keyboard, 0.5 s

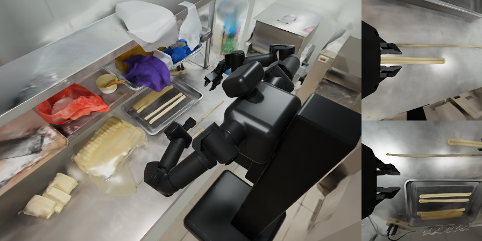R 185 1033 1132, -34 94 9, -68 -31 66, 35. L 19 1155 753, 24 94 24, 70 0 -71, 35. Camera 1171, 0 78 63, 100 0 0

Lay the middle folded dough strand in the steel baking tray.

L> d1 r2 x20
